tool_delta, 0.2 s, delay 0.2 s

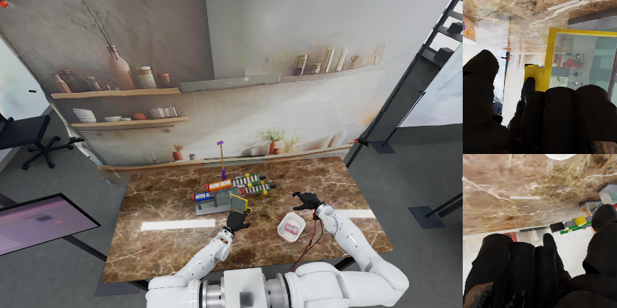R 354 1092 572, -81 57 10, -12 0 -99, 62, tips -15 -100 214, -1 -186 202, -24 -127 100, -12 -129 91, 9 -120 82. L 67 1130 501, 76 58 28, -3 -40 91, 47, tips -36 114 206, -21 168 200, -28 125 101, -16 122 93, 2 118 86. Camera 1237, -2 75 66, 100 2 0

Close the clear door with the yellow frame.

R500500500500500500503t501500500i500500500l500500500 L503552533497516508499t500500500m500500500
